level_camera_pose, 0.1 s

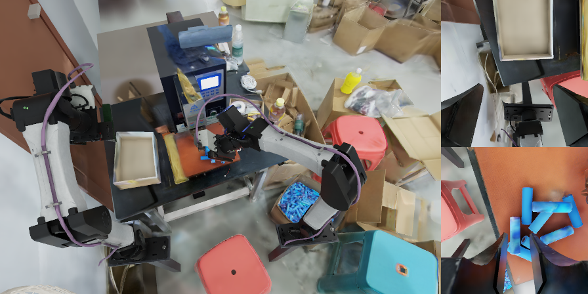R -27 734 420, -65 76 7, -9 -16 98, 28. L -380 570 392, -8 87 49, 99 2 12, 87. Camera 887, -2 85 53, 100 2 0
R493684355435576507491484598028 L405643348492587549599502512087

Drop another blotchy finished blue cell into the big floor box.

R493688354435576506491485598027
